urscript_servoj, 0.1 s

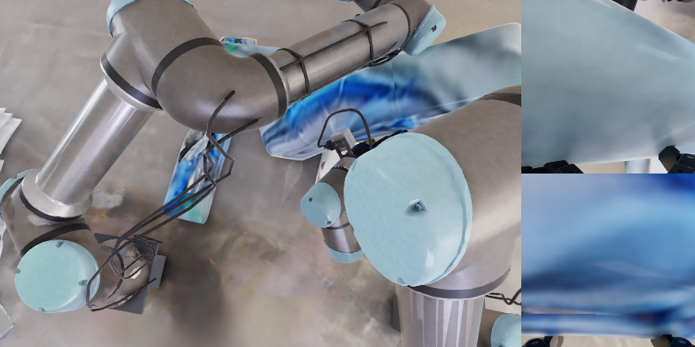R joints 124 -47 139 -222 -151 162, 421 -217 252, 75 -55 -37, 0 -55 83, 88. L joints 44 -31 44 -81 -124 -26, 513 -175 257, -62 -17 -77, 13 94 -31, 86. Camera 80 34 937, 27 6 -96, 15 -99 -2
servoj([2.1637, -0.8252, 2.4176, -3.8717, -2.6369, 2.8279]) # right
rq_move(0) # right
servoj([0.7671, -0.5460, 0.7683, -1.4138, -2.1682, -0.4479]) # left
rq_move(3) # left

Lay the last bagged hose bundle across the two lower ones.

servoj([2.1706, -0.8184, 2.4112, -3.8554, -2.6406, 2.8397]) # right
servoj([0.7672, -0.5472, 0.7700, -1.4150, -2.1696, -0.4474]) # left
rq_move(0) # left
